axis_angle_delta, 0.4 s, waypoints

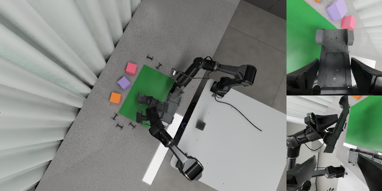R 286 -55 182, 24 90 -37, 16 -41 -90, 88. L 379 46 143, 43 -55 -71, 27 -67 69, 67. Camera 364 188 1327, 6 -14 -99, -89 -45 1

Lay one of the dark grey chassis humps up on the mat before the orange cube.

right position: -1.7 0.2 -4.2; rotation: -0.42 -0.68 0.60 40.6; gripper: 8.8
left position: 4.4 5.5 -6.0; rotation: 0.92 -0.34 -0.20 43.2; gripper: 5.6
